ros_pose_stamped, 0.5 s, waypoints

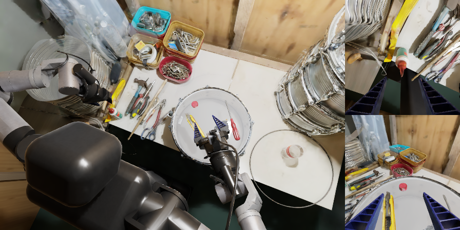R 340 -219 242, 72 66 -22, 68 -73 0, 78. L 269 263 191, 0 0 -100, 50 -87 0, 63. Camera 155 -273 1078, 19 22 -96, 37 -92 -14
right_pose: {position: {x: 0.3395, y: -0.2191, z: 0.2424}, orientation: {x: -0.728, y: -0.287, z: -0.581, w: 0.226}}
right_gripper: {position: 0.0775}
left_pose: {position: {x: 0.2688, y: 0.2631, z: 0.1906}, orientation: {x: 0.966, y: 0.258, z: 0.000, w: 0.000}}
left_gripper: {position: 0.0627}

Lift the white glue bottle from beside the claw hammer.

right_pose: {position: {x: 0.3392, y: -0.2182, z: 0.2423}, orientation: {x: -0.727, y: -0.288, z: -0.581, w: 0.229}}
right_gripper: {position: 0.0766}
left_pose: {position: {x: 0.2624, y: 0.2600, z: 0.1664}, orientation: {x: 0.967, y: 0.256, z: -0.001, w: 0.001}}
left_gripper: {position: 0.0634}
